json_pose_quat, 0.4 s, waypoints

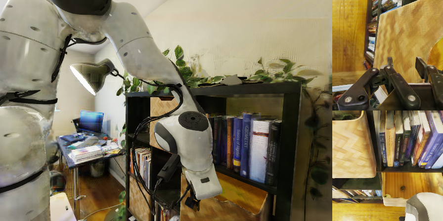R 425 -231 305, 41 15 -90, 90 8 43, 44. Camera 16 -450 653, 72 69 -7, 69 -73 2
{"arm": {"position": [0.425, -0.231, 0.305], "rotation": [0.106, 0.649, 0.726, 0.201], "gripper": 0.044}}

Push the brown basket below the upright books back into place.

{"arm": {"position": [0.434, -0.243, 0.240], "rotation": [0.096, 0.708, 0.593, 0.372], "gripper": 0.045}}
